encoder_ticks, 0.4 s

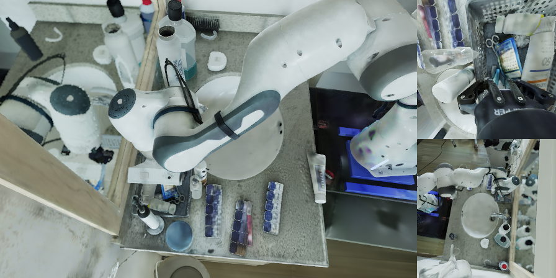R joints 13 44 2 -81 2 110 103, 638 178 26, -25 1 -97, 97 -2 -25, 29. Camera 518 457 788, 5 -46 -89, -99 -12 0
2195,2552,2068,1130,2066,3301,3225,29

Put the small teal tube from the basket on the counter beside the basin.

2198,2530,2066,1110,2062,3311,3230,22
